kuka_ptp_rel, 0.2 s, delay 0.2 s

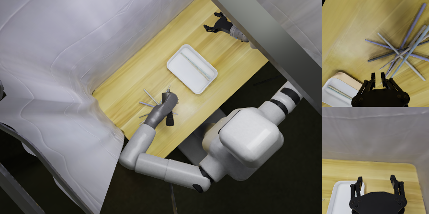R joints -9 65 14 -127 92 51 -35, 471 -325 332, 81 8 -58, 12 -99 2, 72. L joints -82 33 111 -103 45 -49 -45, 313 68 82, -6 -11 -99, 65 75 -12, 15. Camera 295 177 1457, 3 -3 -100, -68 -73 0

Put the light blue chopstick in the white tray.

L: PTP_REL {A1 0.03, A2 3.37, A3 -0.01, A4 -1.15, A5 7.76, A6 -3.37, A7 5.64}
L: GRIP(15.7)
